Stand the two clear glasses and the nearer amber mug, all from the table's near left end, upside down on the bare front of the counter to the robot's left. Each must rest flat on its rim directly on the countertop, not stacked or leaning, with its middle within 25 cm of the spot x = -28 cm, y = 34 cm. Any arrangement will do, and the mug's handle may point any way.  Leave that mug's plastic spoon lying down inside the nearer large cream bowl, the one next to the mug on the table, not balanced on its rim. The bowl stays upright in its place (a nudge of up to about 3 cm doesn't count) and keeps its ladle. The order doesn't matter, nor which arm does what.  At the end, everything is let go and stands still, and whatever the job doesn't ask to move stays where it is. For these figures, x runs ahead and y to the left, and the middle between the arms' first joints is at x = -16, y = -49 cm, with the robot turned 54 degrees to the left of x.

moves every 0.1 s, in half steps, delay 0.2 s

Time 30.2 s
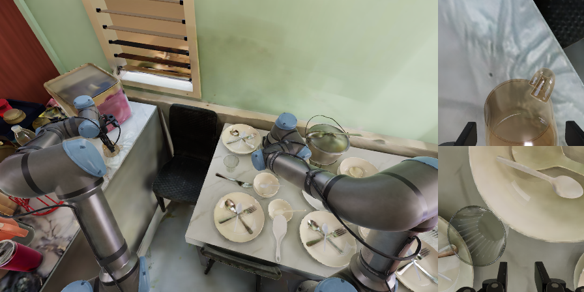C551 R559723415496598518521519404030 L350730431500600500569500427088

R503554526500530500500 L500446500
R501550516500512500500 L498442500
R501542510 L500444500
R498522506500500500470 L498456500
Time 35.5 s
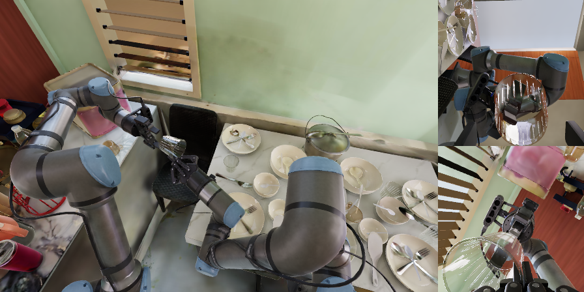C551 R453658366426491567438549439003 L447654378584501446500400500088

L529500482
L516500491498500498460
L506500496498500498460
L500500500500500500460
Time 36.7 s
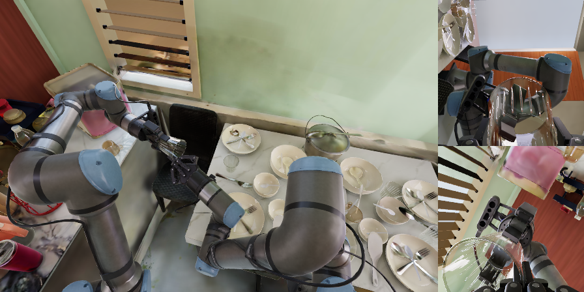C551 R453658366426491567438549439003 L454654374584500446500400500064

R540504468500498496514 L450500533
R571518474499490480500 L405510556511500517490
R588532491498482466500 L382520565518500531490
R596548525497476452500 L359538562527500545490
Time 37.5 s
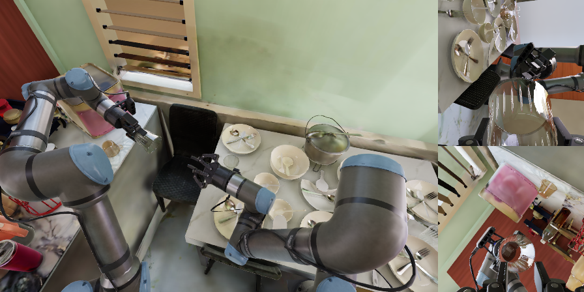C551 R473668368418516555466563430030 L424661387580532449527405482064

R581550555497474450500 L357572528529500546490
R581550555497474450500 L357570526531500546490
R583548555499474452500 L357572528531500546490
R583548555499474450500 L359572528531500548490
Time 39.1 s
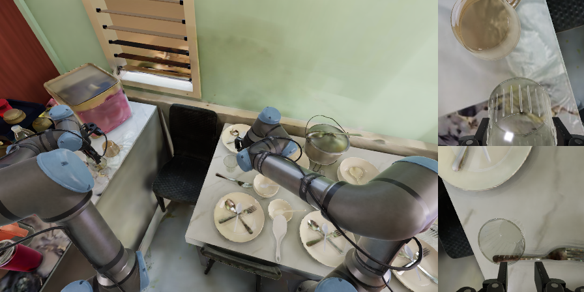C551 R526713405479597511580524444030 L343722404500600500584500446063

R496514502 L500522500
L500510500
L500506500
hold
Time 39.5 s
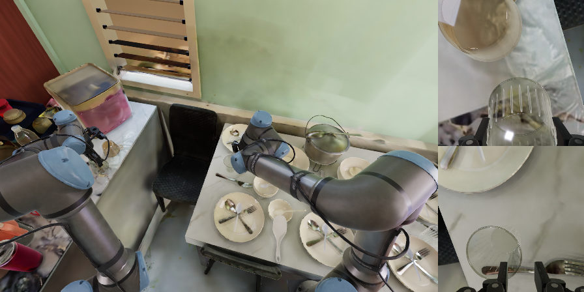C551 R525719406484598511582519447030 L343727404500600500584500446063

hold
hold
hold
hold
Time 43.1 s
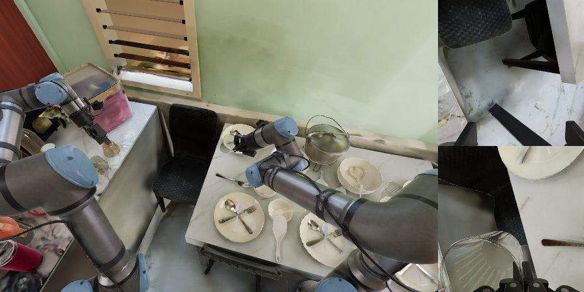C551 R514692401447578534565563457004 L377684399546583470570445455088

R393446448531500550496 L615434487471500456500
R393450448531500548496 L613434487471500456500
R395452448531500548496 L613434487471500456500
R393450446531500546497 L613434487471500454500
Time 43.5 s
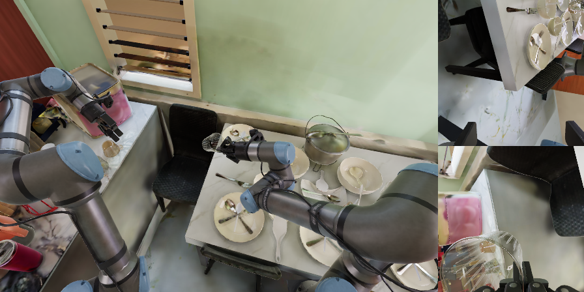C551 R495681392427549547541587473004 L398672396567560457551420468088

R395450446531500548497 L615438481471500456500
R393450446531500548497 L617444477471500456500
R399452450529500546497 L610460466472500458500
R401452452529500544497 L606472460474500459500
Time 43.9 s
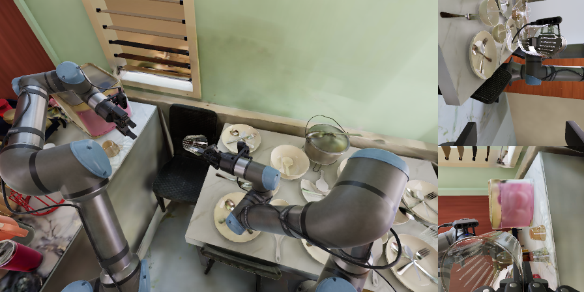C551 R476671382417515554513599492004 L419659393580531448526405484088

R426464462522500535497 L578488461480500469500
R444476471515500525497 L556494471487500479500
R475490487507500512497 L523498485493500490500
R488496495 L512498493
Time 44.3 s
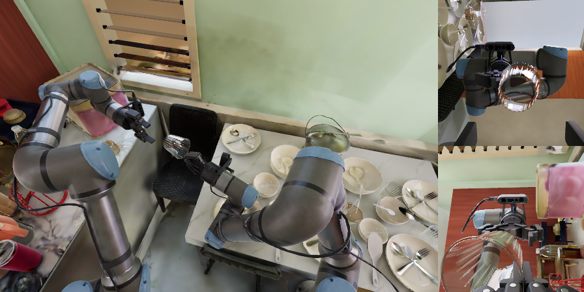C551 R459663374417485554487599508004 L436654387584504445503400498088

hold
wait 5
L515500489
L533498480
L554498467
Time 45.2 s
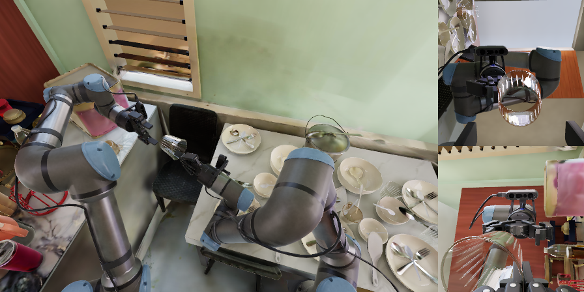C551 R457662373418481553483598510004 L438654385584500445500400500088

L562498462
L558498463
L548500469
L535500478
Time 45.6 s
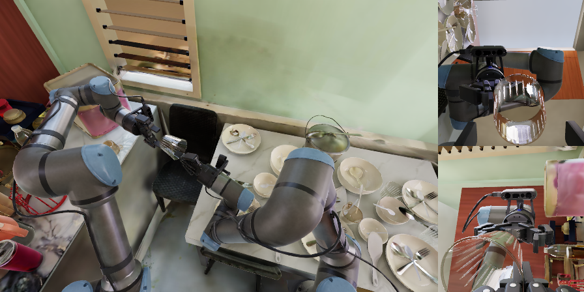C551 R457662373418481553483598510004 L447654379584500445500400500088

L529502482
L514500491500500500460
L506502496500500500460
L498500500500500500460
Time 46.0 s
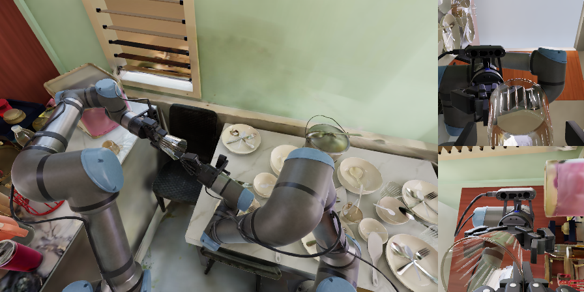C551 R457662373418481553483598510004 L454653375584500445500400500088

L498502500500500500460
L500500500500500500460
L500500500500500500460
R500502500500500498526 L500500500500500500460
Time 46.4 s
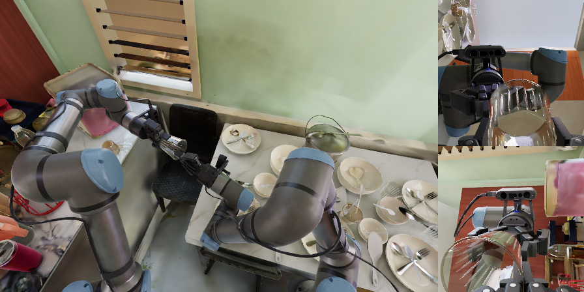C551 R457662373418480553483598510004 L454653375584500445500400500064

R502502498500500500526
R521506485500500500526 L477500515
R542506472500500502514 L454500529502500502490
R552510465500500500540 L411510547511500515490
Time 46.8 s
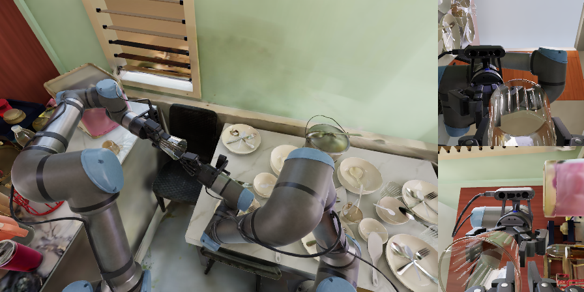C551 R457663373418481553484598510022 L454653375584500445500400500064

R548506469500500500540 L385518555518500527490
R529502480500500500540 L362536544524500539490
R514500491500500500540 L359548528524500541490
R502496498500500500532 L360562504526500543490
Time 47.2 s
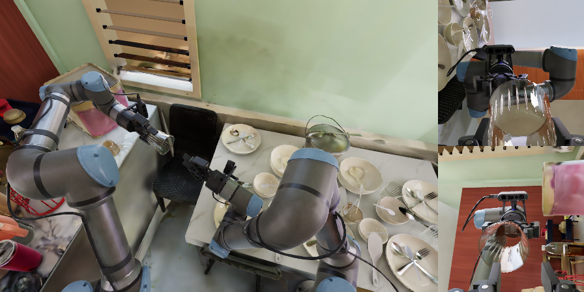C551 R465665368418481553484598510050 L438655383583514446511401492064

R502496500500500500521 L363564492526500543490
R502496500500500500508 L363568484528500542490
L363566486526498543490
L363566486528498542490
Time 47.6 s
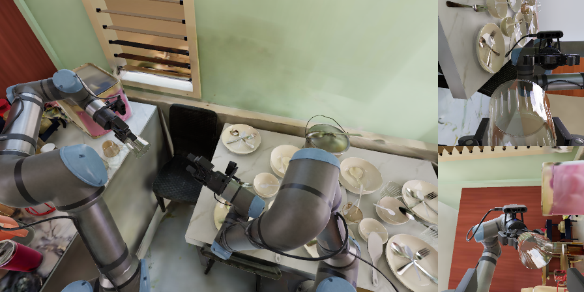C551 R466665367418481553484598510088 L413666384575544451537410476064

L363566486527500545490
L361568486529500544490
L361566486526500543490
L361568484528500542490
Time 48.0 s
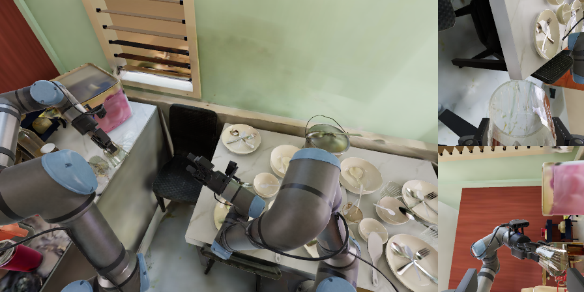C551 R466665367418481553484598510087 L388678382559571462559429461064

L363566486526500543490
L363568486526500543490
L363568488526500543490
L377586487529500544490
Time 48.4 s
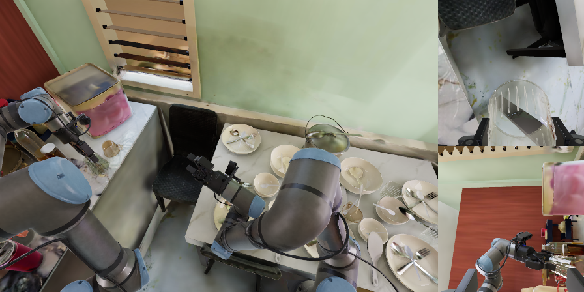C551 R466664367418481553484598510087 L363690380537590476575456451064

L389602488529500544490
L425616490524500537490
L448618495520500531490
L480602497511500517490
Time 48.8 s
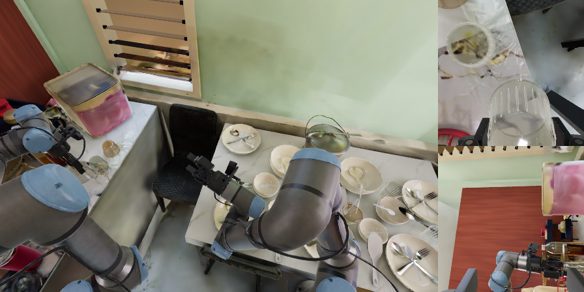C551 R466664367418481553484598510087 L341706378511599493583487446064

L490586499504500508490
L500560498
L500548498
L500530498
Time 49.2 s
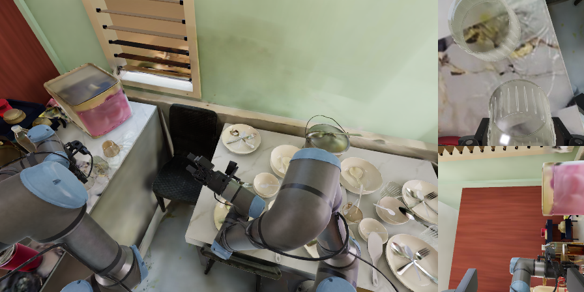C551 R466664367418481553484598510087 L337723378500600500584500446064

L500520498
L500510498
L500508498
L500506498
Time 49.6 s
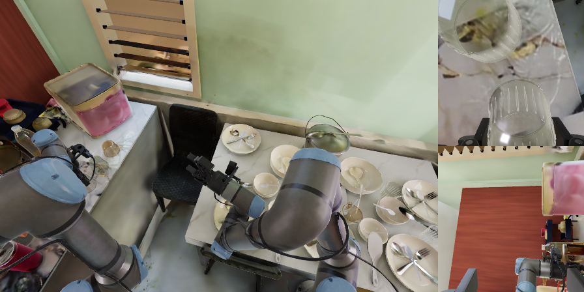C551 R466664367418481553484598510087 L337728378500600500584500446064

L500506498
L500506498
L500506498
L500506498
L500506498
L502504498498500500524
L502504498498500500524
L500504498498500500524
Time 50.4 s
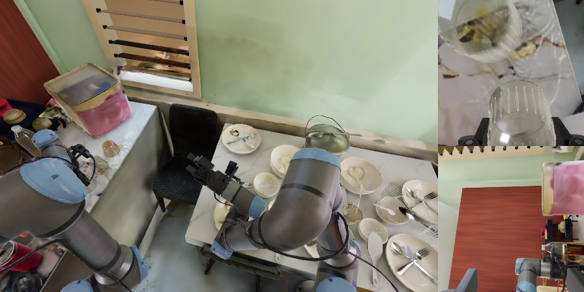C551 R466664367418481553484598510087 L337728378500600500584500446064

L500502500500500500519
L500474500500500500505
L500446498
L498402500
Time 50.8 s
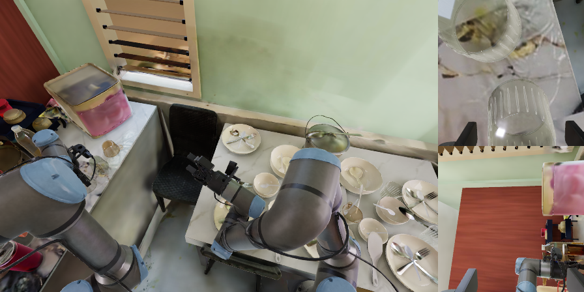C551 R466664367418481553484598510087 L337728377500600500584500446087

L498382500
L498392500
L500422500
L500464500
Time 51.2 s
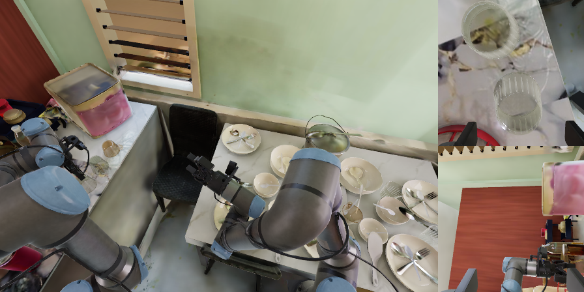C551 R466664367418481553484598510087 L337711377500600500584500446087

L498484500
hold
hold
hold
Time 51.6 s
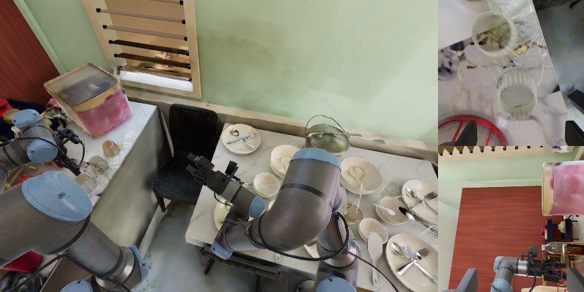C551 R466664367418481553484598510087 L337703377500600500584500446087

hold
hold
hold
hold
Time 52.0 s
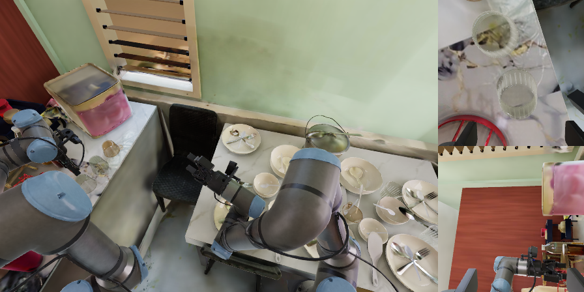C551 R466664367418481553484598510087 L337703377500600500584500446087

hold
hold
hold
hold
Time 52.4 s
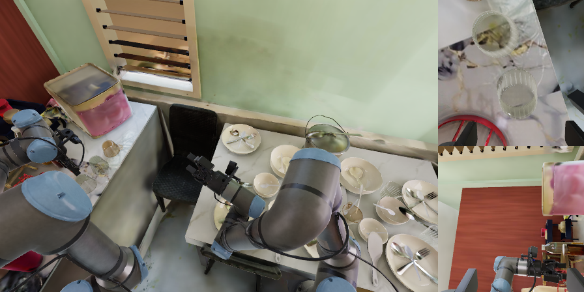C551 R466664367418481553484598510087 L336703377500600500584500446087

hold
hold
hold
hold
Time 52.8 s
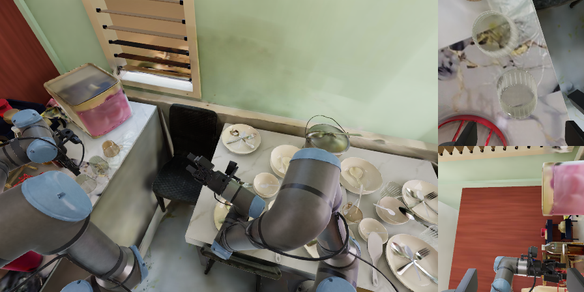C551 R466664367418481553484598510087 L336703377500600500584500446087

done
